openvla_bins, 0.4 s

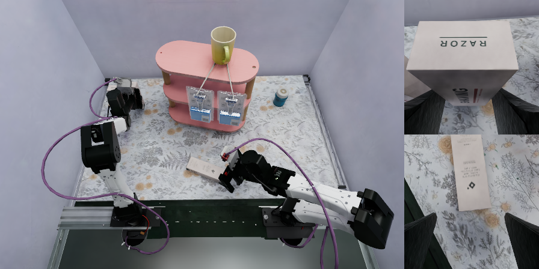R 94 154 903, -71 -5 71, 49 -75 44, 91. L -329 -185 1093, 7 -70 71, 100 6 -5, 56. Camera 949, -2 -51 -86

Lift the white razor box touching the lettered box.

102 120 143 137 107 111 255 128 131 138 132 127 127 129
